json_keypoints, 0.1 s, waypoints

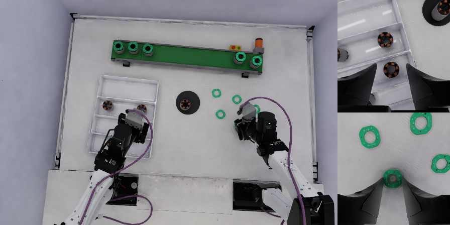R 277 -229 22, 50 32 -80, 52 -86 -2, 39. L 256 211 89, 73 -26 -63, -33 -94 0, 66. Camera 159 77 1064, 15 1 -99, 5 -100 0
{"right": {"points": [216.5, -268.1, 118.4, 261.7, -204.0, 22.8, 292.3, -254.9, 21.7]}, "left": {"points": [168.6, 242.2, 165.2, 241.8, 170.5, 89.4, 270.4, 251.3, 89.1]}}

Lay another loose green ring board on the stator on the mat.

{"right": {"points": [227.2, -256.6, 172.2, 287.9, -209.2, 79.6, 298.1, -226.4, 79.7]}, "left": {"points": [168.1, 241.9, 164.4, 241.5, 170.8, 88.4, 269.7, 251.6, 88.2]}}
